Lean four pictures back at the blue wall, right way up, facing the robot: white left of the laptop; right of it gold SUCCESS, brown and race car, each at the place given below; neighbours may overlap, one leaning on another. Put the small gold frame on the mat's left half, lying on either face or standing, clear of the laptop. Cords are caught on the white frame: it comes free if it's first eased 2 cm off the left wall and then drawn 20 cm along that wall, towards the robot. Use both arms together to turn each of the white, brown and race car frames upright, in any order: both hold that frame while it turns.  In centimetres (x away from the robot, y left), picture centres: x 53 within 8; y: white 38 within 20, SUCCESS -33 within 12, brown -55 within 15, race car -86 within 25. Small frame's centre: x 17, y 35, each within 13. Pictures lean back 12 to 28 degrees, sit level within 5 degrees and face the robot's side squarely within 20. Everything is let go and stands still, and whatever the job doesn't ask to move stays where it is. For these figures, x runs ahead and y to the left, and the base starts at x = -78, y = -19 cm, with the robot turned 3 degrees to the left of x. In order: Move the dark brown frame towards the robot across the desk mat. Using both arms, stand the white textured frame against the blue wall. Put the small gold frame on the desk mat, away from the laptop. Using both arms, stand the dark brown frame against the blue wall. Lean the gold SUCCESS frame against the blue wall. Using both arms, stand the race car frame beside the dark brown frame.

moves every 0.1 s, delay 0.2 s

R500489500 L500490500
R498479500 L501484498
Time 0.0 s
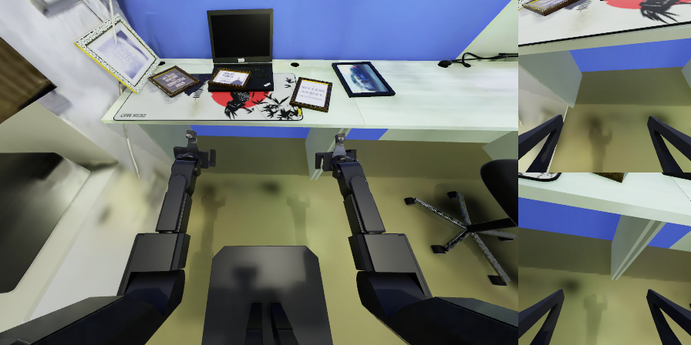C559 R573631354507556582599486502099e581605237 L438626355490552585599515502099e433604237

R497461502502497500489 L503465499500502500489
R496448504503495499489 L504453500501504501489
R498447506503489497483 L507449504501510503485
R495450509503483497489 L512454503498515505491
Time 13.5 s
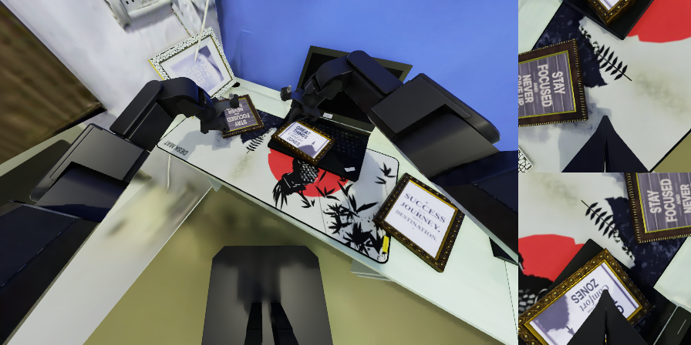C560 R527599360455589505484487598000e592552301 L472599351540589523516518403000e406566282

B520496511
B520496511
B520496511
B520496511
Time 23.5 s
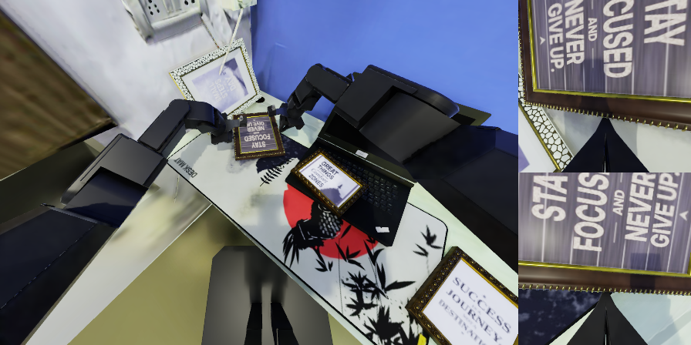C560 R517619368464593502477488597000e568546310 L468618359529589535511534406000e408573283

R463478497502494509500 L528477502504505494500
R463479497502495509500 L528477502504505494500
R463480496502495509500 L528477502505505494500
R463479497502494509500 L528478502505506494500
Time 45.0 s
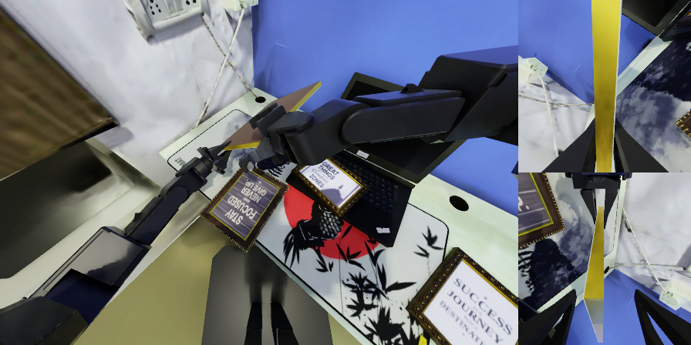C560 R499576325460561569450423539069e594529307 L475603339566496575550577461015e402593239

R494512507500501499490
R494512506
R494513505
R494510504
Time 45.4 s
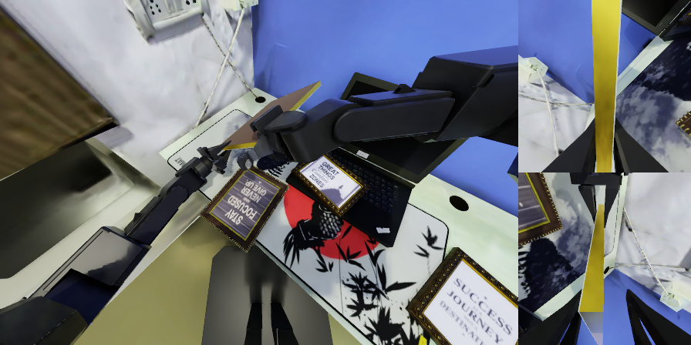C560 R498578327460561569450423539049e592529308 L475603340566496575550577461015e402593239

R496508503499500500460
R496507501499500500460
R497507502500501500466
R496504503500501500486 L502503498
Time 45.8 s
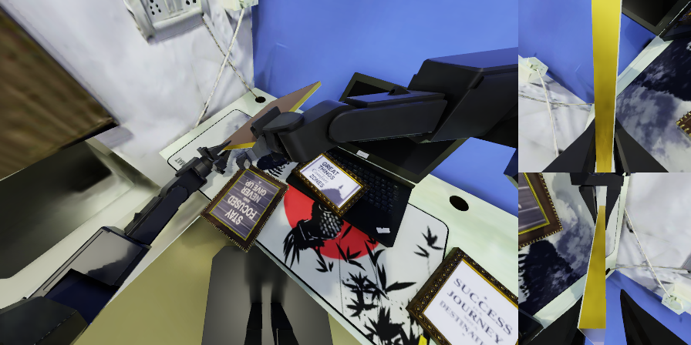C560 R498580327460562568449424539015e592530308 L474602340565495576551577461015e402593239

R496504502500500500487 L502503498
R496504502500500500486 L502503498
R497504502 L502503498
R497504502 L502502498
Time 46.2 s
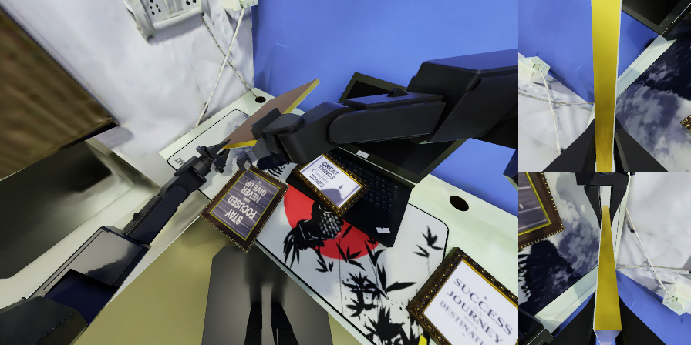C560 R498580328460561568449423539015e592530308 L474602340565495576551577461015e402593239

R498504502 L502502498
R498503502 L502502498
R498503502 L502502498
R498503501 L502502498
R498503502 L502502498
R498503501 L502502498
R498503502 L502502498
R494498505498501503490 L497494501498502502490
R492492508496502505490 L493487504496502505490
R488480513494503509490 L487471508496503509490
R485471516494503512490 L483460512496504512490
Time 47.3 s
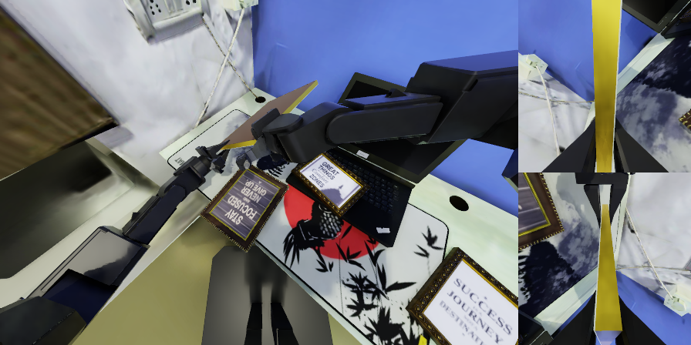C560 R497580328460562567451423541015e592531308 L473602340565499576549577458015e400591239

R484465518494503515490 L482452514496505514490
R485462519494503515490 L483448516496504514490
R489463518494503515490 L487449515496504513490
R492465517494504514490 L490451514496505513490
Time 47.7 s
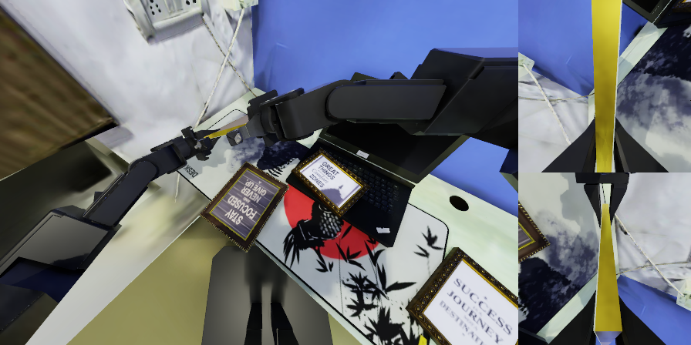C560 R493573334453563562467422554015e593530307 L465592344567521571532578446015e390579247

R496467516494504514490 L495453513495505513490
R497468515494503515490e509502495 L497453513495504513490
R502472512493504515490e511506494 L502458511495505513490
R504477511492504515490 L505463510493505513490
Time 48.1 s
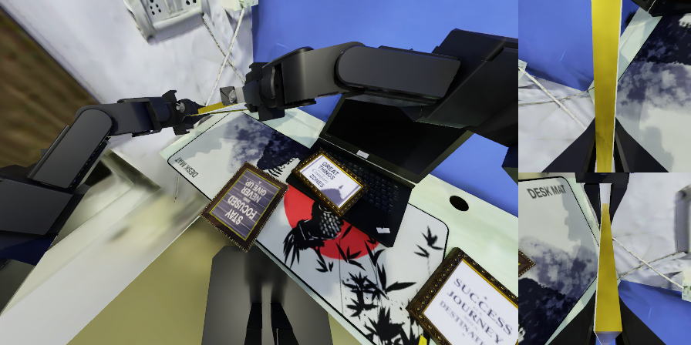C560 R490561339443559557486424564015e595529306 L460575349564543564514576436015e384565259

R508484507491504515490 L510470508491505513490
R511484508491505514490 L514471509492506512490
R515486506491505514490 L520474507491506511490
R517488504491504515490 L522475506491505512490
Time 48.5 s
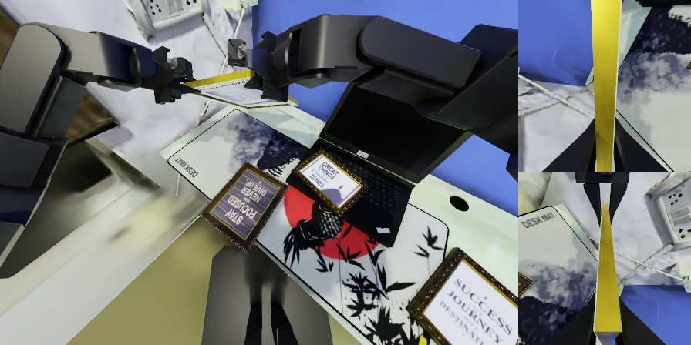C560 R491552342434553553504432573015e600531303 L459561352555563555495568427015e385550273

R521490501492505515490 L526478504491506512490
R522491499492505515490 L530479503491506512490
R524492497492504515490 L533482501491506512490
R526492496492505515490 L535483500491506512490
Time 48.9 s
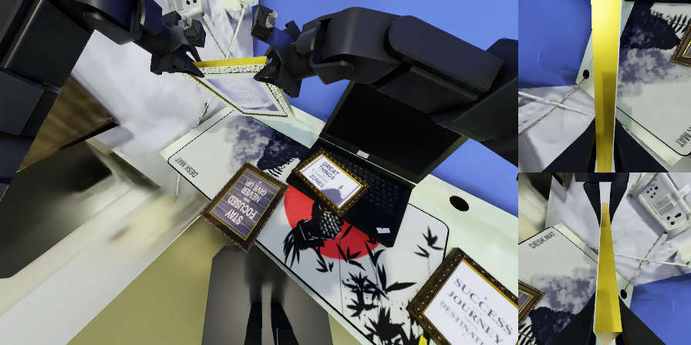C560 R498549342427546550521445581015e608536297 L465552353543579543479555419015e391533287

R525494495493505514490e521517476 L534486499492506511490
R523495496494504513490e519516477 L533488500493505510490
R518495497495503510490 L527492499494504507490e530460516
R514494499497503507490 L523493500495504505490e525464511
